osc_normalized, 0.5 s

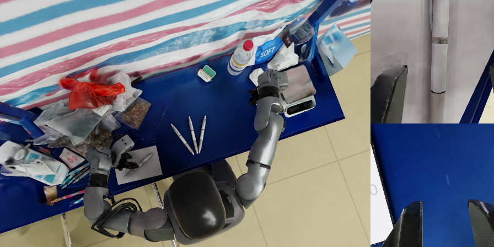R 244 -308 101, -11 29 -95, 27 93 25, 24. L 211 181 52, -34 -48 -81, -80 -31 52, 45. Camera 152 -1 1182, 11 -4 -99, -37 -93 0

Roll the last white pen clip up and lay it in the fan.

[0.000, 0.000, 0.000, 0.000, 0.000, 0.000, 0.38, -0.038, -0.022, -0.061, -0.035, 0.061, -0.011, 0.08]
